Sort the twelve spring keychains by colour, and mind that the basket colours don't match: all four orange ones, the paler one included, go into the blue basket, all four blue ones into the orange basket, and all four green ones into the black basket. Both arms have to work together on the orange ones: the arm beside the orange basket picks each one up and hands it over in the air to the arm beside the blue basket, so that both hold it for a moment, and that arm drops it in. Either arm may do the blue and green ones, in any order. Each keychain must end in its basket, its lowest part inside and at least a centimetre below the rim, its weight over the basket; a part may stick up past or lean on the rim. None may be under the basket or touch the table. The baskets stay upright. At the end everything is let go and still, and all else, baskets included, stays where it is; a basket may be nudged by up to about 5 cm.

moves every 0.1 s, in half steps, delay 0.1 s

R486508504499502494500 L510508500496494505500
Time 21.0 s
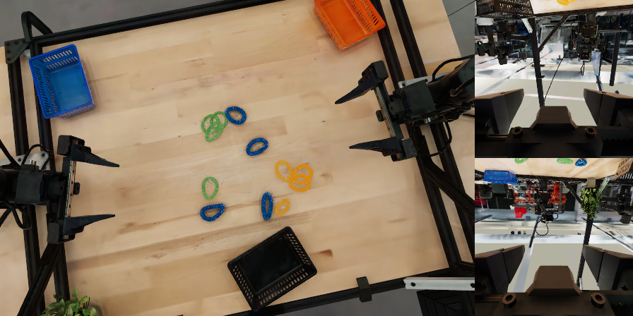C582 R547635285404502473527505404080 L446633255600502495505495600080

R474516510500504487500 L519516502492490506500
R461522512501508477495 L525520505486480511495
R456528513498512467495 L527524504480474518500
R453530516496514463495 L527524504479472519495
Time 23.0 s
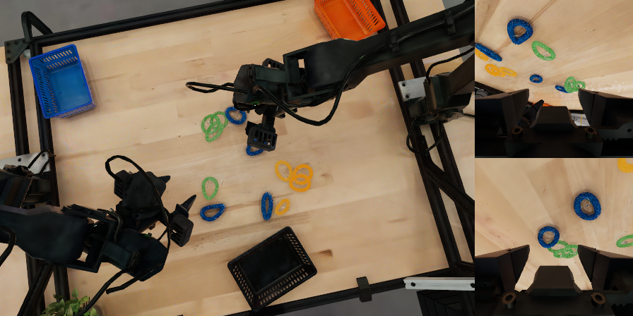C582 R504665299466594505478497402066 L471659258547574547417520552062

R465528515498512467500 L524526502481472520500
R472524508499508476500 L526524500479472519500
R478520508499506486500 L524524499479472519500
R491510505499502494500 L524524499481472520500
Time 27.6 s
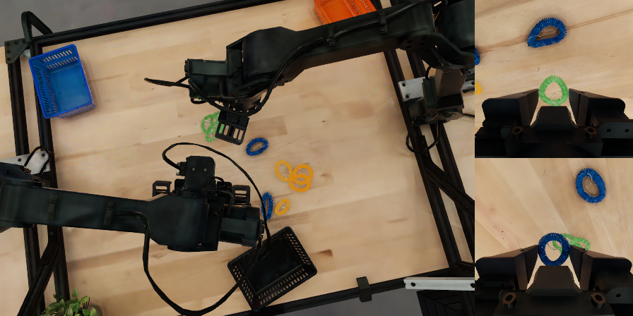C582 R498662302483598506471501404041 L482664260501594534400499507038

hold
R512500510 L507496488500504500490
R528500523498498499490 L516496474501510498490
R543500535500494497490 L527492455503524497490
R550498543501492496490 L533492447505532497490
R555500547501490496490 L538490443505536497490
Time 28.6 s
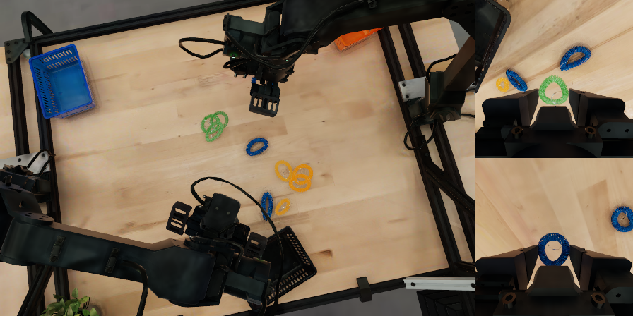C582 R516661317487599504481502402041 L494662241519592535410502544038

R555498547501492496490 L537490445505536497490
R555498547501490496490 L537488442507536495490
R556500548501490496490 L535492441507536495490
R556498545499490494490 L535494444505534497490
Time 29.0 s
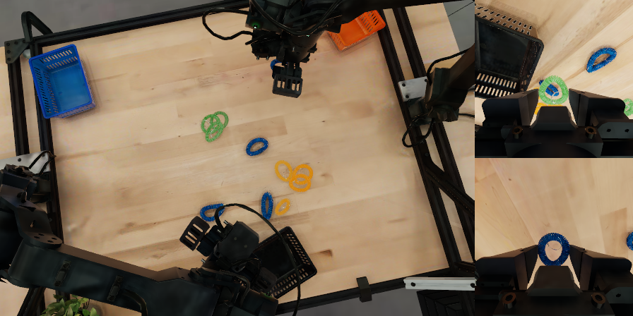C582 R527661327490599504487502401041 L501660229529590532424501565038

R556498545499492494490 L537496442505536497490
R556498545501492496490 L536506447507536495490
R556500545501490496490 L535518448507536495490
R556498545501490496490 L527532457505532497490
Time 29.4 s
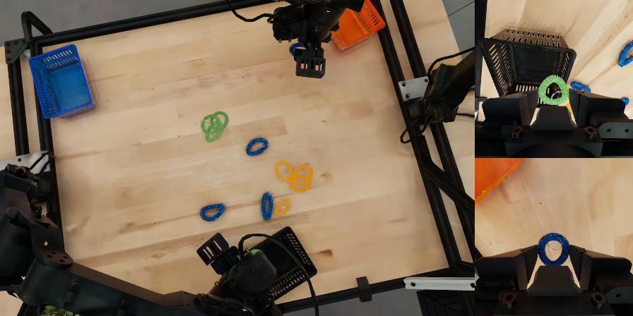C582 R538660336493600503493502400041 L508662218539588527443500582038

R556498545498492496490 L522538469505530497490
R556498545499490494490 L514538483503520497490
R556498545501490496490 L506534489501512498490
R556498545501490496490 L501520496500504500514
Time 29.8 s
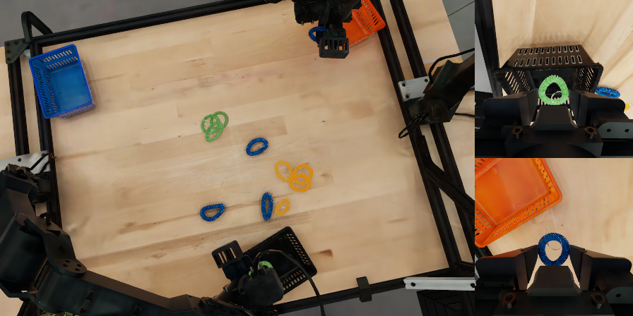C582 R549659345495600501500501400041 L511670214544587522456499590038

R556500545501490496490 L501510498500500500513
R554504544501492496490 L502502501500500500512
R554510544499492494490 L500496500
R547526541499490494490 L497480503
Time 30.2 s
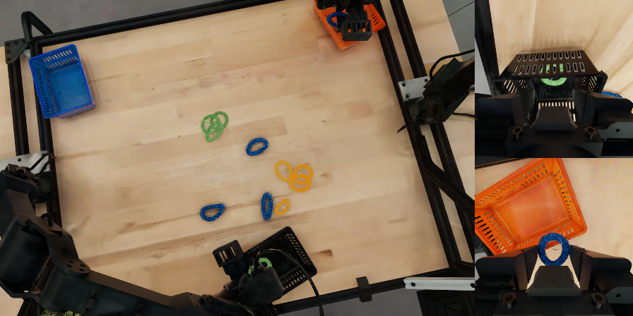C582 R560660354497600501505501400041 L511671214544587522456500590050

R541542536501490496490 L495466509501498498500
R527554524501492496490 L490456525506494499500
R515558517500492497490 L486452540508492499500
R508550506 L481466552511492499500
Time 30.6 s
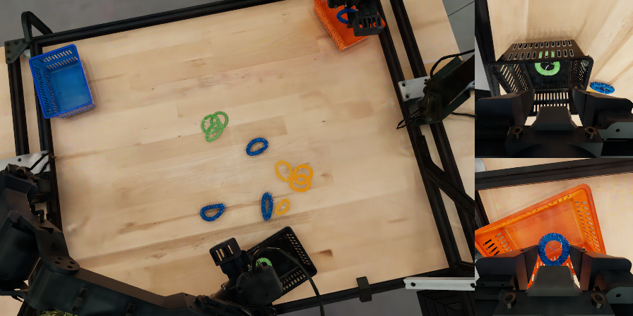C582 R566670359500600501511501401041 L509663219544586526454497589050

R505538504 L479484560511490499500
R502522501500500500514 L478496565511490499500
R500512500500500500513 L478498565511490496500
R501504498498500499512 L480500566511492496500
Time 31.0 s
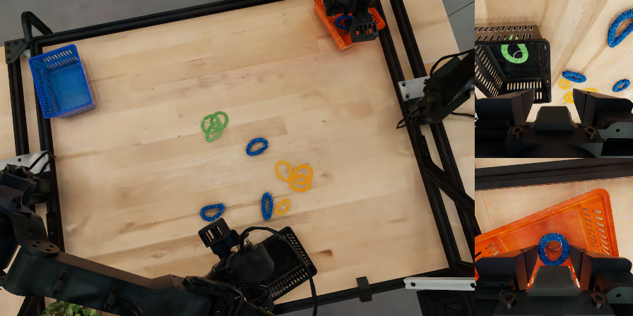C582 R566675360500600501513501401051 L505660231543583535448491585050

R500496500 L478504565511492499500
R498480496 L478508565511490499500
R495466493 L478508565510490498500
R489448486499498507500 L479510563510492498500
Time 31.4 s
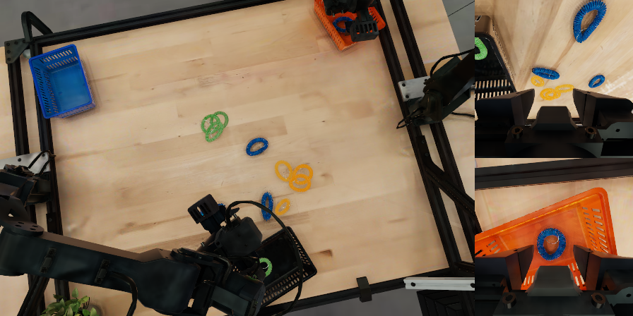C582 R566672360500600501513501401053 L501661244542580544442486580050

R483442476498496512500 L479510563511492499500
R475446467496494515500 L478512565511490499500
R470456458496494515500 L478510565511490499500
R464472450496494515500 L478510565511490499500
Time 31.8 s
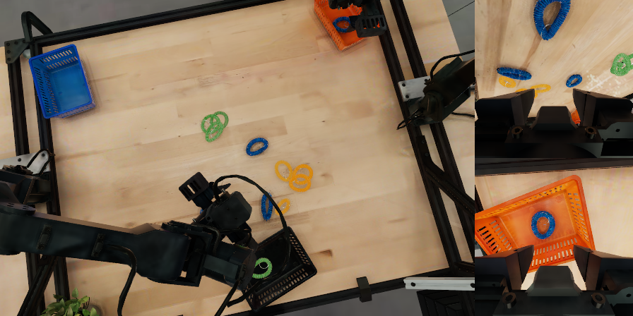C582 R561661353492600498517499401053 L497664258539576552437481575050

R460488444497494513500 L479510563510492498500
R460498442496494515500 L480510566510490498500
R457502442496494515500 L477510566511490499505
R457506445496494515500 L478510565511490499505
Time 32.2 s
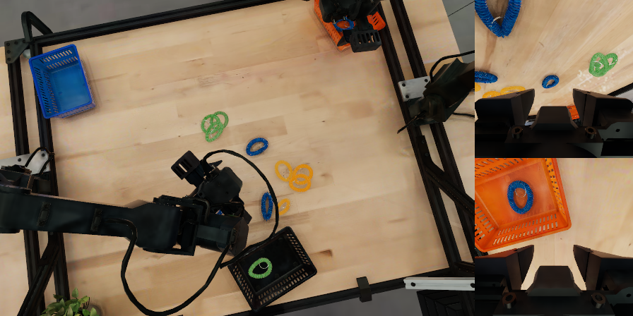C582 R553660342482598495520499402053 L493665271537571560432476570051

R459508443497494513500 L479510563510492498500
R458510440494494513500 L478510565511492499500
R457506442494494513500 L478508565513490497500
R459506443496494515500 L481508562511490496500
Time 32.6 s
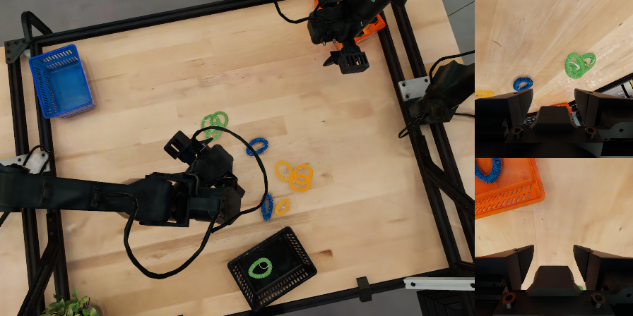C582 R545661331474596492525498403053 L488667284534566567428472564054

R457506445496494515500 L483510556510492498500
R457508442496494515500 L485510544506496499500
R457508442496494515500 L489510532504498501500
R459508443496494515500 L495506516
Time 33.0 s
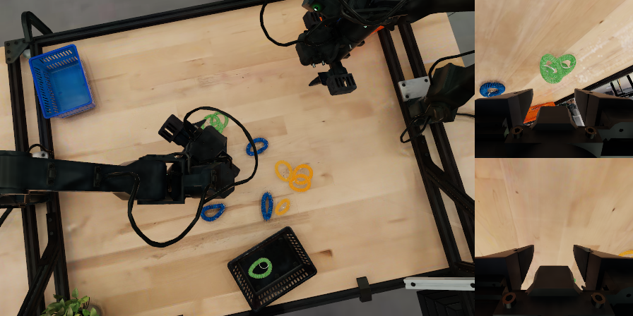C582 R536663320464593488529499404053 L485669293532562571425470560054

R460508442496494512500 L499502504
R459506443496494512500
R458506440494494513500
R459508443496496515500
